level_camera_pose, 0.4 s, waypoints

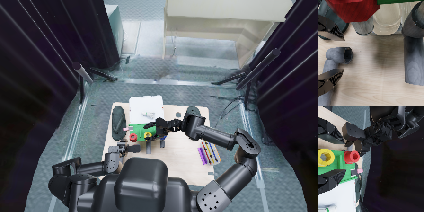R -72 981 290, -84 54 -7, -9 0 100, 60. L -220 1180 246, 2 96 27, 3 27 -96, 68. Camera 1233, 1 90 44, 100 -1 0
R482745323416554493491500600060 L445795311502596527503527404068

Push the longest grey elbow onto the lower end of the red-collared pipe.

R482745323416554493491499600060 L445803313502596526504526404069
